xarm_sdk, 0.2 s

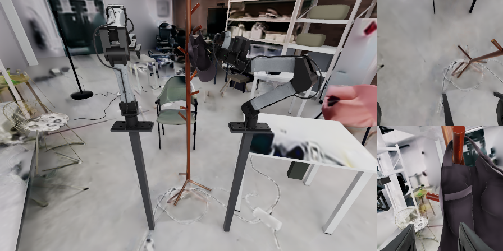R 221 -87 1368, 69 70 20, 73 -65 -24, 39. L 281 353 1307, 46 0 -89, -2 -100 -1, 98. Camera -796 14 1518, 85 0 -53, 0 -100 1
right.set_servo_cartesian([221.5, -87.1, 1367.7, -50.2, -72.2, -82.9])
right.set_gripper_position(340)
left.set_servo_cartesian([281.0, 353.4, 1307.3, -179.6, -27.5, -1.4])
left.set_gripper_position(849)

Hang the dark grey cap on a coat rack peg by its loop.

finish()
